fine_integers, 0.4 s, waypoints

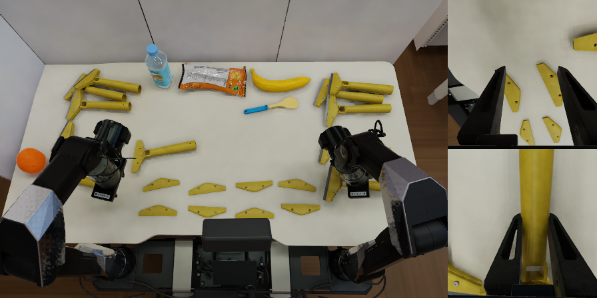R 207 -353 47, -3 -50 -87, -100 8 0, 24. L 192 297 95, 2 10 -99, 98 -20 0, 51. Camera -3 2 857, 36 2 -93, 1 -100 -2
20706,-35323,4654,18440,-19949,5000,2389,19186,29681,9484,-23814,-19402,-1286,5120

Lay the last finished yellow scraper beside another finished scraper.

20348,-35987,3630,18048,-20251,4906,939,19172,29610,9522,-23833,-19387,-1263,5184
